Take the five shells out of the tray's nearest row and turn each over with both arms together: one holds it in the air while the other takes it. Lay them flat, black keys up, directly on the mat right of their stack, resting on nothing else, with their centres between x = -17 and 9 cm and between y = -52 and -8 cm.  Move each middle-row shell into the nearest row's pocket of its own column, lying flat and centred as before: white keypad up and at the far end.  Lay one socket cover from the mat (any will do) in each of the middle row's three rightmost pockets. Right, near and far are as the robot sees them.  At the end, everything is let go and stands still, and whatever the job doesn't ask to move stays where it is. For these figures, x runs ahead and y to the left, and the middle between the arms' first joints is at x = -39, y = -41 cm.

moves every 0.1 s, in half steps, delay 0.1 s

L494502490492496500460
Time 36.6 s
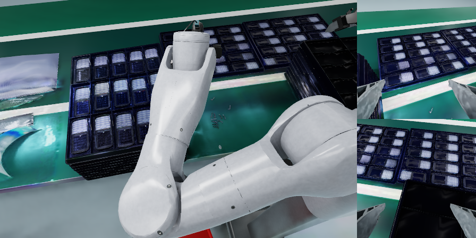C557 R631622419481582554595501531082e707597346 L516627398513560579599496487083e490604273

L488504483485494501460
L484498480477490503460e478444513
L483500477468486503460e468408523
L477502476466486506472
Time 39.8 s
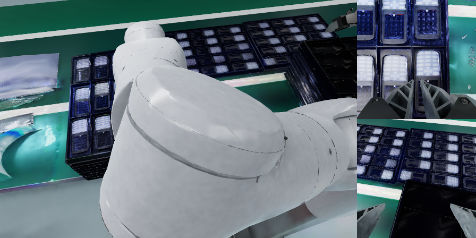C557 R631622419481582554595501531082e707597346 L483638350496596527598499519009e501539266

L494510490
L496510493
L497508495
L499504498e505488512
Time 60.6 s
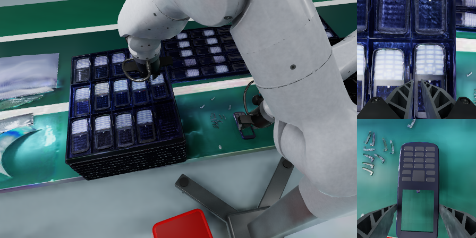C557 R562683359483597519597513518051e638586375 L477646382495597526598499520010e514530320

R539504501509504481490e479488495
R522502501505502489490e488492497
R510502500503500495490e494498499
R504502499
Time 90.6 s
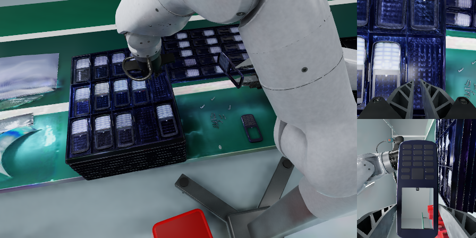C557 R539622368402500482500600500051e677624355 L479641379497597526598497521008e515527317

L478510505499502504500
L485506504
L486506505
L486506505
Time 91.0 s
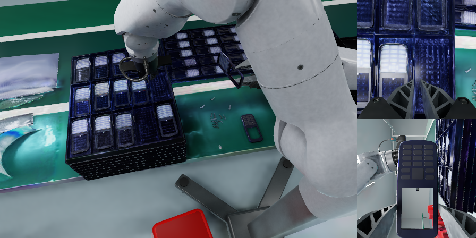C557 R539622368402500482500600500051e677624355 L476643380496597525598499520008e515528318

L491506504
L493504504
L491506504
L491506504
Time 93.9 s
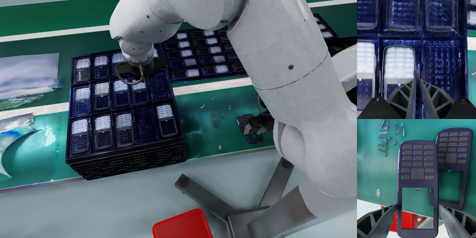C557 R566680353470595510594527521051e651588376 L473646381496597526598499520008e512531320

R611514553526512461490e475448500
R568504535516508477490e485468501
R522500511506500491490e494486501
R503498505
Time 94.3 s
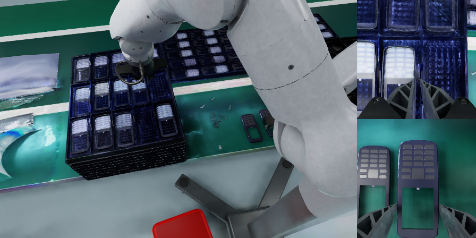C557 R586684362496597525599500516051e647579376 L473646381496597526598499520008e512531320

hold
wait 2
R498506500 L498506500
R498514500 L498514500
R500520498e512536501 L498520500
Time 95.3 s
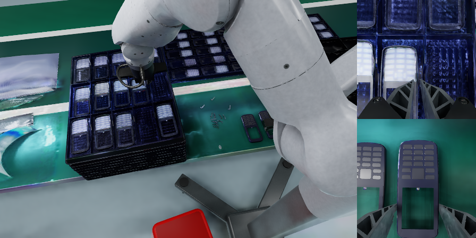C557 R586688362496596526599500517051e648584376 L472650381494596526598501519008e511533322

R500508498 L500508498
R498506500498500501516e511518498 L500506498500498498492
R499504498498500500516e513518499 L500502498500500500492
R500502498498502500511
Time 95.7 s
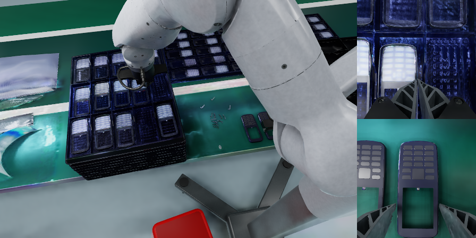C557 R586689362496597526599500517064e649586376 L472651381495596526598500520001e511534322

L500502498
R498492500 L502498499
R500484500 L502492499
R500466500 L500482498
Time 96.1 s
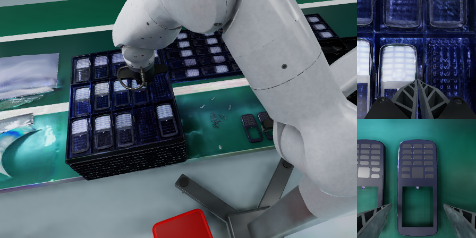C557 R586688362496597525599500517065e650586376 L473651381494596526598500519001e511533322

R500452502 L500474498
R497454503 L500474500
R497464503e516492500 L500478500
R500480502e513504499 L500488498
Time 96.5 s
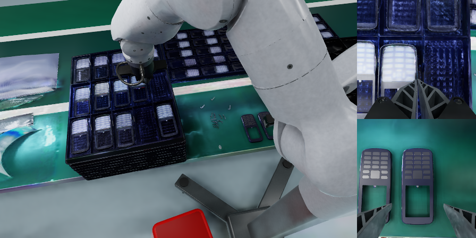C557 R586681362496597525599500517065e651583377 L473647381495596526598500519001e512532321

R498494500 L500496498
hold
hold
hold
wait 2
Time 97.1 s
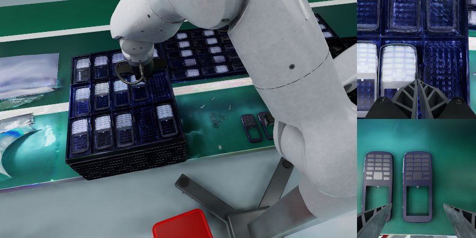C557 R586679362496597525599500517065e652583377 L472646381494596526598501519001e513531320

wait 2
L503500488
L506500477
L508498457
L512498441
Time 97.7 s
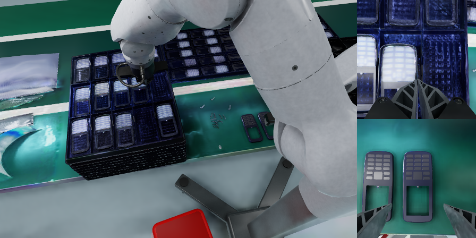C557 R586679362496597525599500517065e652583377 L474646377495597525598500519001e513529318

L514498433
L514498433
L511498437500498498499
L511498439
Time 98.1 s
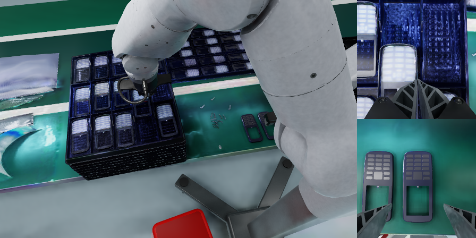C557 R586679362496597525599500517065e652583377 L477646362495597525598500519001e515524309

L511498445
L512500449
L510502457
L509506461
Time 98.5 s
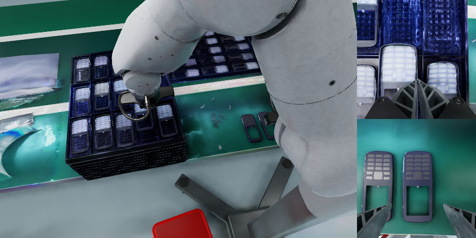C557 R586679362496597525599500517065e652583377 L479646352495597525598500520001e516522304

L505512472
L503518480
L502520490
L501520496
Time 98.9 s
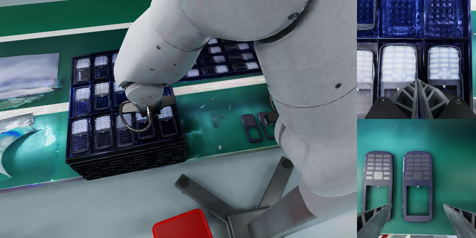C557 R586679362496597525599500517065e652583377 L480649347495596526598500520001e516521303

L500516500
L500512502
L498506501500500500514
L498502501500500500508
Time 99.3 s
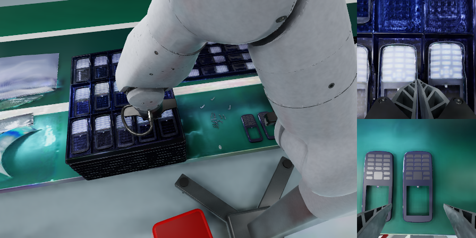C557 R586679362496597525599500517065e652583377 L480651347496597525598499520004e514522303

hold
hold
L498496501
L500492502
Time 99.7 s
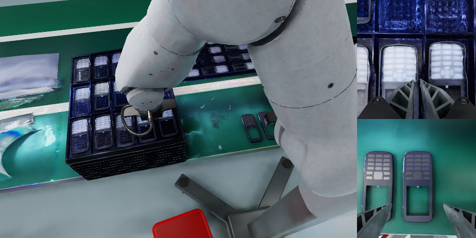C557 R586679362496597525599500517065e652583377 L480651347496597525598499520008e514522303

L498482501
L498474501
L498476501
L498480500
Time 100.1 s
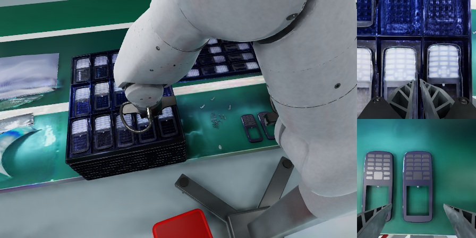C557 R586679362496597525599500517065e652583377 L480648347496597525598499520008e516521302

L500488500
L500496500
hold
hold
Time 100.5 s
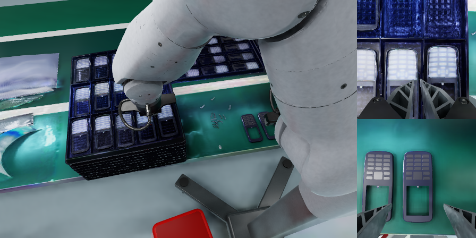C557 R586679362496597525599500517065e653584376 L479646347495597525598500520008e517520302

R490500498499500504500e502504500
R464498489495496513500e506514499
R427492478488490526500e513528497
R398484469480488538500e520542495
R379470465476488550500e525552492
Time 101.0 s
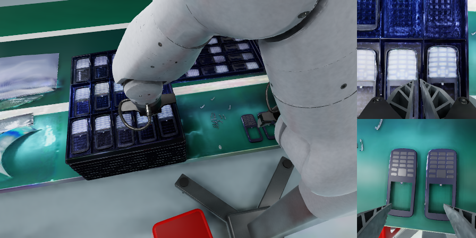C557 R574677359481596518596515522065e654587376 L479646347495597525598499520008e517520302

R370452467474488557500e530562487
R370430475473488561500e533570481
R380412485472492565500e535574475
R399400500471494567500e538572470
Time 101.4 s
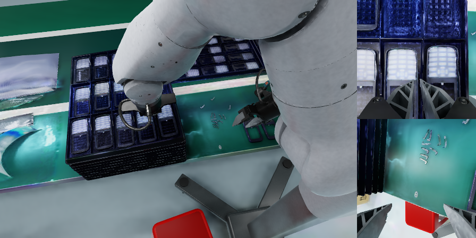C557 R543662352435576495573564524065e661601372 L480646347495597525598499520008e517520302

R426394515472496565500e539570464
R453394534475500562500e541568458
R479400544478502556500e541562456
R504412550479504553500e539554456
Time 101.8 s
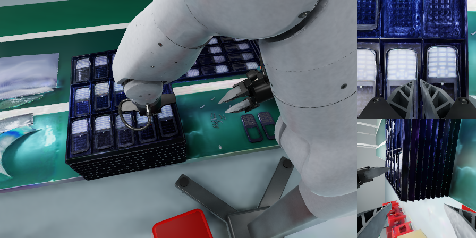C557 R531638356409536481534593513065e669614365 L480646347495597525598499520008e517520302

R522426553482504547500e537546457
R533446551485504537500e532536460
R535458543487504528500e526528467
R529472534491504520500e521520474
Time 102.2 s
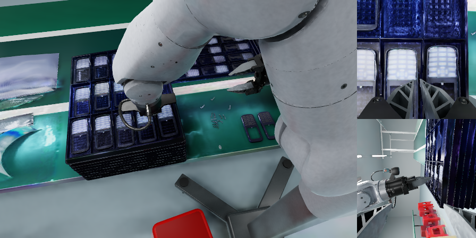C557 R536624365402508480508600503065e675621358 L480646347495597525598499520008e517520302

R518486521495504513500e512512484
R508498508e506506493
hold
hold
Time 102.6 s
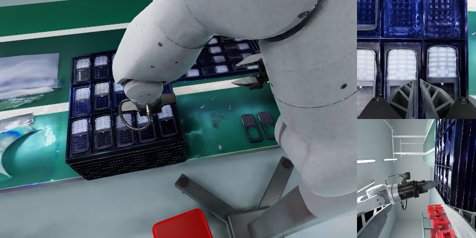C557 R539622368402500482500600500065e677624355 L480646347495597525598499520008e517520302

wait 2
L488500497
L479500495
L453500489
L438502485
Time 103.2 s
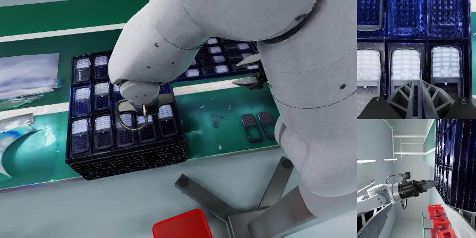C557 R539622368402500482500600500065e677624355 L477645347496597526598499519008e516521301

L432504484
L436504485
L459502490
L467502492
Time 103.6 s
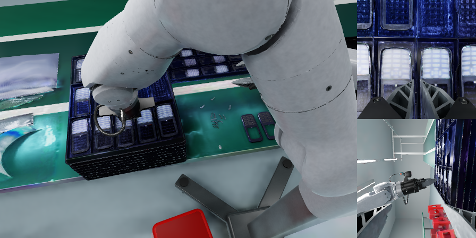C557 R539622368402500482500600500065e677624355 L464646343496597525598499520008e511524301

L465502492
L473502493
L477502494
L477502494
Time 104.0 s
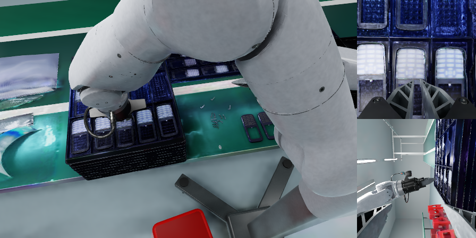C557 R539622368402500482500600500065e677624355 L460646342496597526598499520008e509526301

L481502495
L484502496
L483502496
L486502497
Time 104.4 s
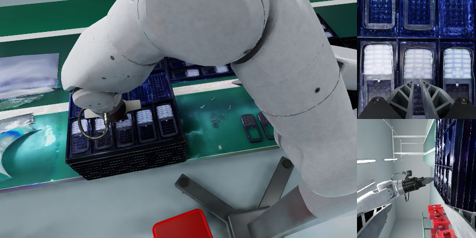C557 R539622368402500482500600500065e677624355 L456646342496597526598499520008e508527301

L488502497
L487502495
L487502495
L486502497
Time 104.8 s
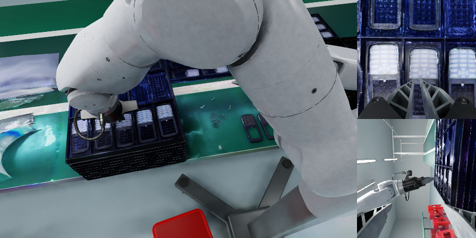C557 R539622368402500482500600500065e677624355 L455646341496597526598499520008e507528301

L484502496
L487502495
L493502496
L496502499
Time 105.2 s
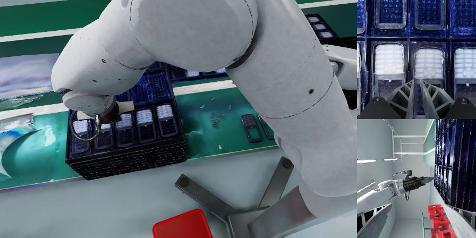C557 R539622368402500482500600500065e677624355 L453646341496597526598499520008e506529301

hold
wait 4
L498508500
L496516499500502502500
L498522500
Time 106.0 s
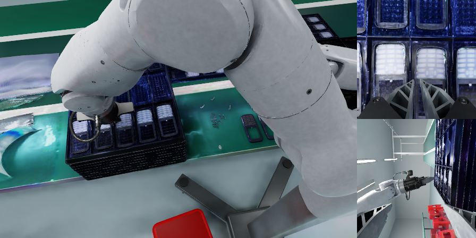C557 R539622368402500482500600500065e677624355 L452648341495597525598500519008e505530302

L498522500
L498518500
L500514500
L500510500
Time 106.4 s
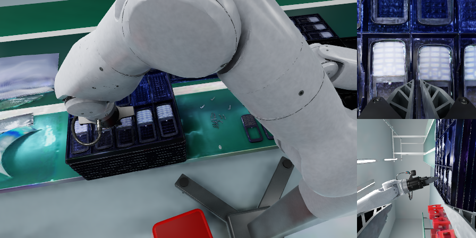C557 R539622368402500482500600500065e677624355 L452651341495597525598500519008e503532302

L500508500
L500504500500502500492
L500504498500502500492
L502502499
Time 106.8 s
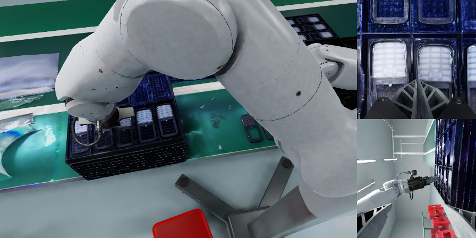C557 R539622368402500482500600500065e677624355 L452652341495597525598501518001e503532302

L502504499
L502498499
L503494497
L502482499
L502474500
L502474500
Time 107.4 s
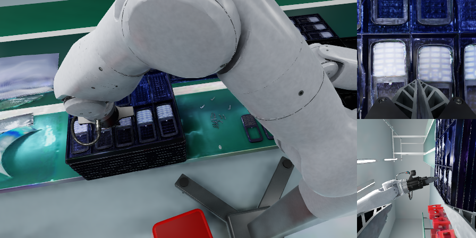C557 R539622368402500482500600500065e677624355 L452650341495597525598500518001e504531302

L502480499
L502488499
L502496499
hold
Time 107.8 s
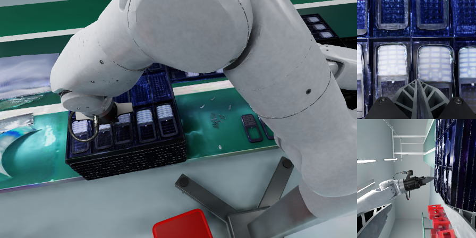C557 R539622368402500482500600500065e677624355 L452647341495597526598500518001e506529302

hold
L514494503
L523490508
L541484518504500491499
L556480524506500483499
